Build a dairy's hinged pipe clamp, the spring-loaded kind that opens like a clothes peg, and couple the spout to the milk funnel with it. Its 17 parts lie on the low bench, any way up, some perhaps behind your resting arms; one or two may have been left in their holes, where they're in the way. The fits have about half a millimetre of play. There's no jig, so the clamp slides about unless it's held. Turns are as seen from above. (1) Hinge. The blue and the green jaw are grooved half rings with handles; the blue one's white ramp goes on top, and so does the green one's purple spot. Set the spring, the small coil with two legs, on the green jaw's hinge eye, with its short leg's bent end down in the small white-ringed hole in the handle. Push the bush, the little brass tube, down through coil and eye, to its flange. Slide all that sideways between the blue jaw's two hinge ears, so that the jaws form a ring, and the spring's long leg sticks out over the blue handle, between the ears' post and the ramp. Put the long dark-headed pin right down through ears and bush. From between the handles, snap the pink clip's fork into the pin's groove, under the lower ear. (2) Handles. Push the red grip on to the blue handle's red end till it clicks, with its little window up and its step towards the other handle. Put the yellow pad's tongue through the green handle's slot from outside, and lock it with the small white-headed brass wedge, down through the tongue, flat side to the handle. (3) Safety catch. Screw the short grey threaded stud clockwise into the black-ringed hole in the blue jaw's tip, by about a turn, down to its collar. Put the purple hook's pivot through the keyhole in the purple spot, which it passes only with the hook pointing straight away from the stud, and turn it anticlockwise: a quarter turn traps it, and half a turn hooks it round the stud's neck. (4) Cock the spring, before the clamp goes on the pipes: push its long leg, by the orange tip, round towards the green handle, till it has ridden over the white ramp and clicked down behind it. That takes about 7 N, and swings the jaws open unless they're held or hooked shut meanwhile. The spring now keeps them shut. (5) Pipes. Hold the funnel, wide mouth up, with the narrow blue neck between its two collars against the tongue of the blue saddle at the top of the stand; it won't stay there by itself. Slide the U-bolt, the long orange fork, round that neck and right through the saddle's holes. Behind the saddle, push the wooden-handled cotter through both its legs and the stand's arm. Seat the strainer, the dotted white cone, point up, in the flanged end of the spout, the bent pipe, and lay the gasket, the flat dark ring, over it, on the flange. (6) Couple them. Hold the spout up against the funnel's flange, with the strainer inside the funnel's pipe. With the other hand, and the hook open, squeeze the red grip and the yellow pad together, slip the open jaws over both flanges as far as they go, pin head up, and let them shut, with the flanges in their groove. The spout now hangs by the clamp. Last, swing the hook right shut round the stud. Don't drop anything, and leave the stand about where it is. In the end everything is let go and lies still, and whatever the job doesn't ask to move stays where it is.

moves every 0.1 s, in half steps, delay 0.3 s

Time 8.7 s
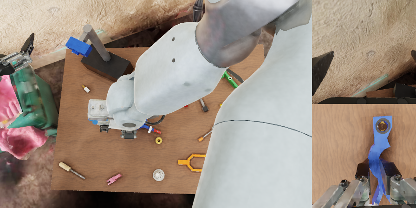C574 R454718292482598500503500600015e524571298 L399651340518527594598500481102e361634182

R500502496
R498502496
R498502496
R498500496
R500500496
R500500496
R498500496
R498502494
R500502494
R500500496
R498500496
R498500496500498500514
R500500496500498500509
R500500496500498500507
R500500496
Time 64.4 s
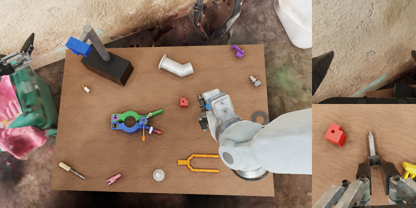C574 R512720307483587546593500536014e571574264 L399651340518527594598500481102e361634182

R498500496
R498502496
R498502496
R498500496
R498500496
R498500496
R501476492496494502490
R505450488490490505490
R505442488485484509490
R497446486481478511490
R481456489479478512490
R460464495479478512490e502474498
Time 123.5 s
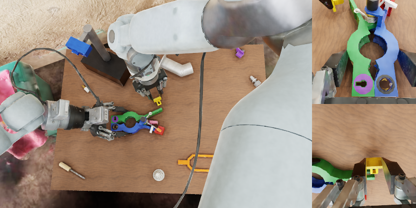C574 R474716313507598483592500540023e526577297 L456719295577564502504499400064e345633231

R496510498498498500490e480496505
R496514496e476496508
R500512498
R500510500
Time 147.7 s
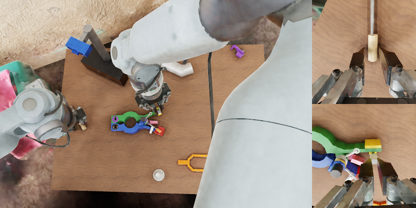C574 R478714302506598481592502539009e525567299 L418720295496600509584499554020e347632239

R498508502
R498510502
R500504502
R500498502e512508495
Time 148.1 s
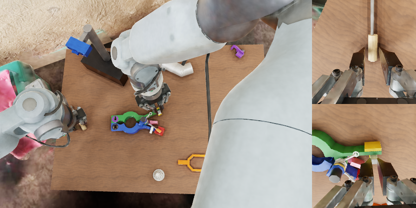C574 R478715302507598480592501538009e524568299 L418720295496600509584499554020e347632239

Re512508495
hold
hold
hold
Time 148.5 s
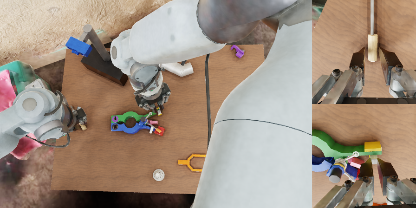C574 R478715302507598480592501538009e525569298 L418720295496600509584499554020e347632239

R498500500500500500514
R498500500500500500509
R500500500500500500506
hold
hold
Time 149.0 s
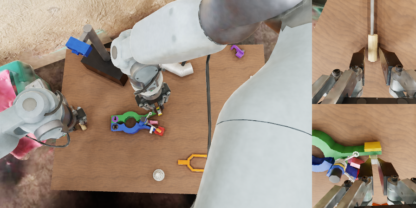C574 R478715302507598480592501538017e526569298 L418720295496600509584499554020e347632239

hold
R502474504 L502478500
R507448508 L502458498
R531458518504496502511 L500444502
R556484522508492505511 L496440504e478474534
R573498515506494506508 L498436506e466452559
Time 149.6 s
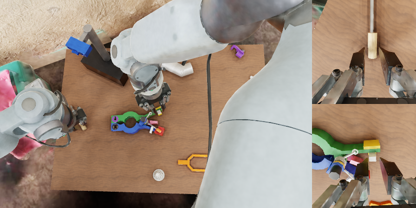C574 R479711303507598480593501538017e528567297 L419716294496600508584499554020e346631240

R546498505 L496460506
R543496509504496502500e506468498 L496486504
R555496516506492504500e510462495 L496502496e490478527
R580496520508494501500 L494502498e486472533
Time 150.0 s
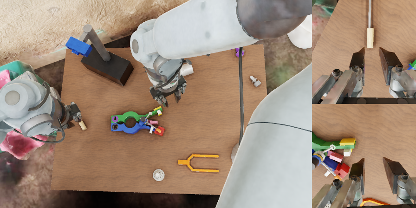C574 R490709307505599485591502541028e536561294 L419705295496600509584498554020e342626246

R551498510 L492498505
R545500509504496502500 L496500500
R553498516506492504500e510472493 Le494480525
R576498519506496504500e513466489 Le490474531
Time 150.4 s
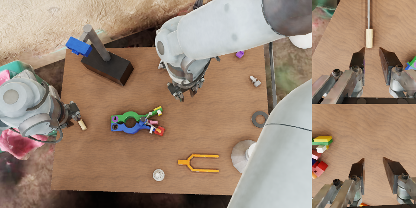C574 R501709311503599490589502545028e540556292 L419705295496600509584499554020e340621251

R553496514 L494500504
R553498514504498500515 L496500502
R558498520508494503515 Le496480522
R578498524508494503510e525482482 Le494474529
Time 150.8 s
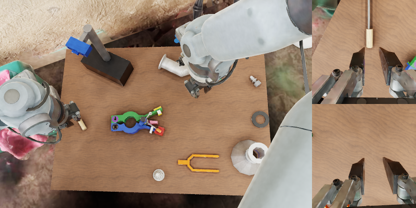C574 R512709314500600495587503550030e544552289 L419705295496600509584499554020e339618255

R549498513e504484496 L492500503
R551498516506498500500 L494502500
R560498520508494503500 Le497482520
R580498522508496503500 Le498476526
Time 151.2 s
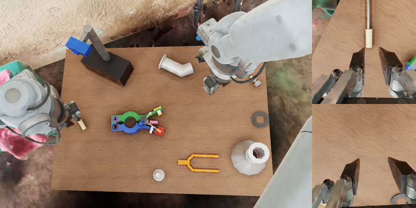C574 R522709318498600499584502553042e549550286 L419705295496600509584499554020e338614258

R551498514 L494500502
R547498515504498500500 L496500500
R547496517506494502500
R557498518506496502500 Le500478524
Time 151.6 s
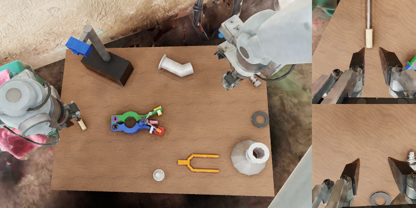C574 R533709321495600504583502556042e552550284 L419705295496600509584499554020e337612261

R545498513504498502500 Le498472528
R537498511504498500500e521504482 L494500504
R523500506e515504487 L496500502
R512504505
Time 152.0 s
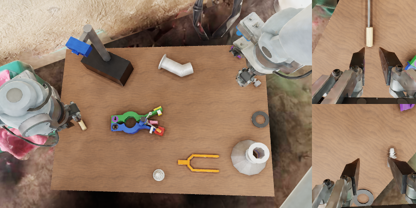C574 R542708324494600507581501559042e555550281 L419705295496600509584499554020e337610263

R510508505502500502500 Le501480520
R514510505 Le502476524
R514508503 L494500504
R512508505502498500500 L496502500
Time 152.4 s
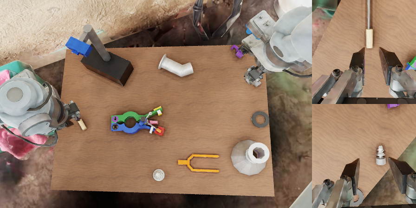C574 R545709325494599509580500560042e557551280 L419705294496600508584499554020e337608265

R512508505
R512508501 Le501484516
R510504499 Le501484516
R506502500 L496500504
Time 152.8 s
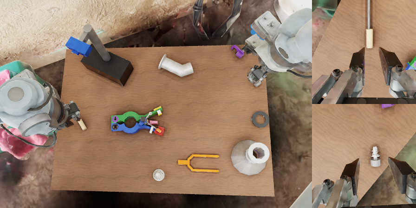C574 R547710326493599510580499560042e558552280 L419705295496600509584499554020e337605268

hold
hold
hold
hold
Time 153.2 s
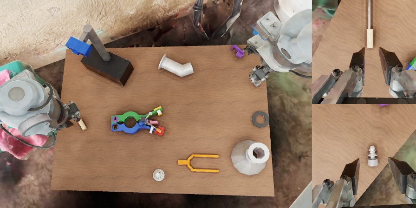C574 R548711326493599510580499560042e558554280 L418705295496600509584499554020e337604269

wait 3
R500514500500500500489
R500526500500500500489
R496528500500500500492
R496518502
R496514504
R496514504
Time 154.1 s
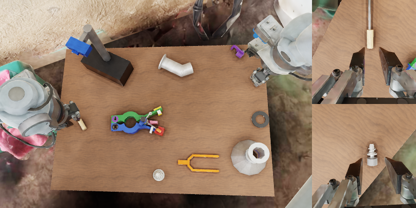C574 R549715326493599510580499560032e557556281 L418705295496600509584499554020e337604269

R494514504
R496514504
R496512506
R496510504
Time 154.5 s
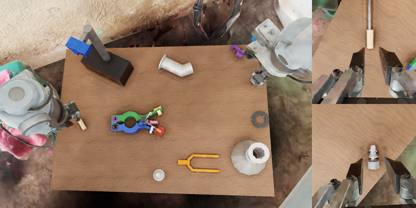C574 R548718326494599510580499560032e556559282 L418705295496600509584499554020e337604269

R496506504
R496502504
R496500504
R494498502500500502476
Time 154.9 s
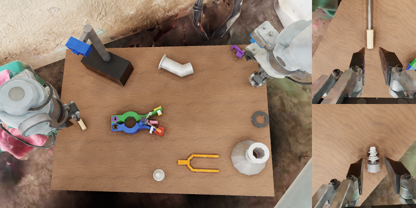C574 R549720326494599510580499560032e556561282 L418705295496600509584499554020e337604269

R494498502500500502476
R498500504500500500484
R498500504500500500492
R496498502500500500492e506502494
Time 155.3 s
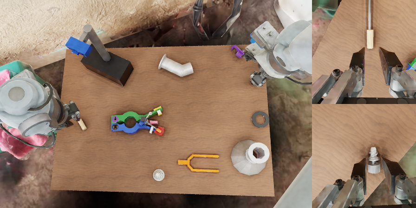C574 R548720326493599509580500560016e556561282 L418705295496600509584499554020e337604269

R498498500500502500492e508502493
hold
hold
hold
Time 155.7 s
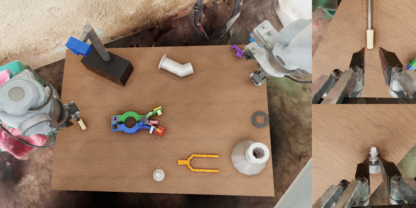C574 R548720327493599510580499560016e556561282 L418705295496600509584499554020e337603269

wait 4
R488480497500506504490 L516480495505512492506
R477458492501514508490 L533462492513524483506
R461456491503524512490 L541454483517528479510
R447466486503530516490 L543454479516530477507
R440472478501532518490 L541454479517530479500
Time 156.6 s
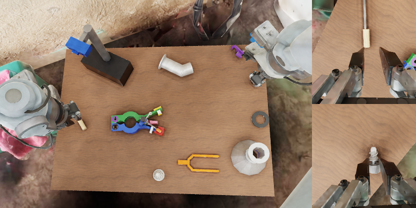C574 R546717325491599510583502556016e559559279 L422702295502599514588491547024e335602267

R442472478501532518490e543498451 L539454479517528479500
R442472480503532518490e544502449 L541452479519528481500
R440472480503532518490 L539454479519526483500
R438472480503532518490 L542454477521526480511
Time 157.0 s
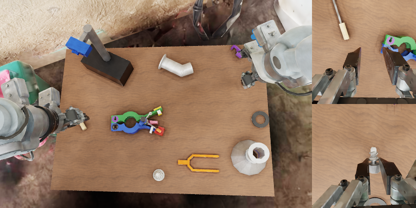C574 R537711321484598515593511534016e565556272 L430692293522594524593472525031e328597262

R439472482503532518490 L539456479521526482511
R440472480501532520490 L536458475521526484508
R440472480499530520490e529514454 L539456479523524482500e479494465
R442472480497530520490e527516454 L538458477525522484500e481498465
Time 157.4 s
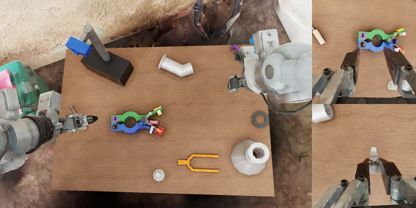C574 R524705316475594522597524508016e573557261 L440681290542584535590456498040e322593256

R440472478498530522490 L539456479527520486500
R442474480498530522490 L538456477527520484500
R444476478496528522490 L536458477525520484500
R444474478496528522490 L535474485519516489500
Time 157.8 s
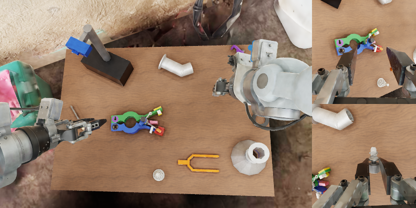C574 R515700313468591527593536488016e577559254 L447673288555572542583450477042e319592252

R444474478496530522490 L538486495517512491500
R444474476496528522490 L522498498510506495500
R444474476496528522490e512522467 L504506496
R444474476494528525490e512524467
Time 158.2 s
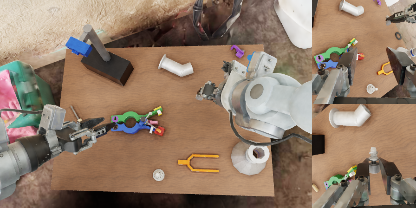C574 R502695308460585533579551465016e581561248 L456666286567558546574448457042e319592250

R442474476494528525490
R444474478494528525490
R442474474492526525490
R446474476490524525490e506526475
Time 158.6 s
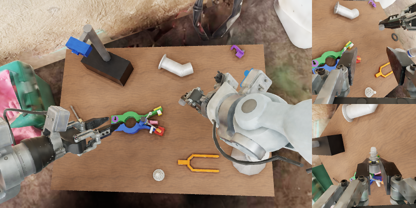C574 R493690304454580538562560449016e582565243 L456667286568558546574448457042e319593251

R444474476490522527490e506530471
R446474480490524527490
R446476478490524527490
R467484484495514516490
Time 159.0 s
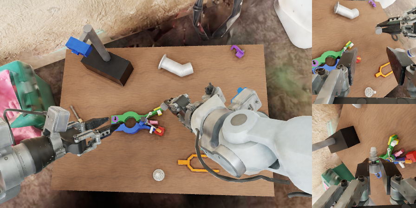C574 R480684299446573542537565434016e583570238 L456667286568558546574448457042e319593251

R473488486493514515490
R469486490493516517490
R469486484493516517490
R483494489495510508490
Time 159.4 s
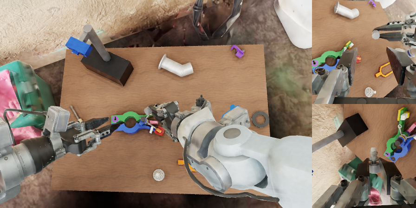C574 R472681296442568546520566427016e584578230 L456667286568558546574448457042e319593251

R483492493497508508490
R482490495497510510490
R481492491497508508490
R485494493496506506490
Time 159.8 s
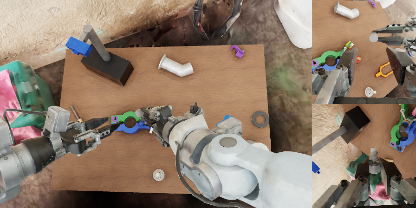C574 R468679294441565548509564424016e583585222 L456667286568558546574448457042e319593251

R486494495498506506490
R486494495499508508490
R485494493497506508490
R492496497498504504490
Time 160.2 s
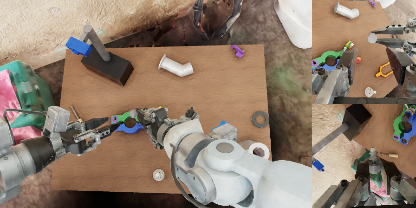C574 R465677293440563549502563423016e582589217 L456667286568558546574448457042e319593251

R496498498
hold
hold
hold
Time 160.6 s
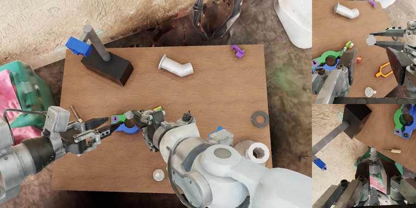C574 R464677292439562550499562422016e582591215 L456667286568558546574448457042e319593251

L513510507500504496488
L523520514499508490488
L521524519499506492492
L511518519502504496500
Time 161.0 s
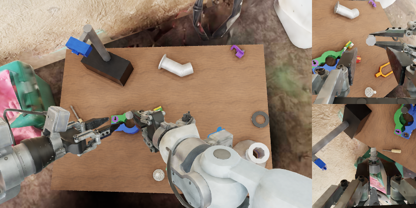C574 R464677292439562550499562422016e581591215 L457667286569557544572447456039e320594251

L513510513
L511510515
L511508513
L509508511
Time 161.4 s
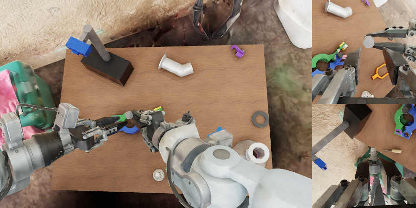C574 R464677292439562550499563422016e581591215 L461671288573554541568443454031e322596253

L509508511
L509508511
L505506510
L503504508
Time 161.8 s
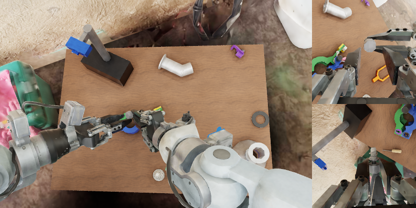C574 R464677292439562550499563422016e581591215 L463672289573554541568443453031e324598255

L500502506
L498500504
L498500504500500498476
L498500502500500498476
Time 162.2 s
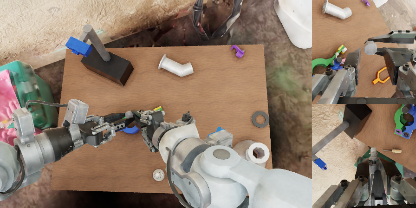C574 R464677292439562550499563422016e581591215 L464673290573554542568444453031e325599256

L498500504500498500484
L500498502500500500491
L500498502500500500491
L500498502500500500491
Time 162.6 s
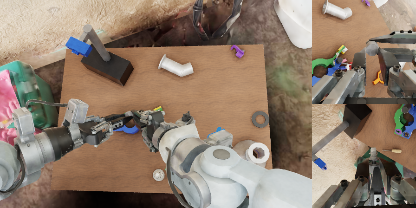C574 R464677292439562550499563422016e581592215 L464674290573554542568443453016e325599256

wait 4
L500498502500500498514
L500498502500500498509
L500498502502500500506
hold
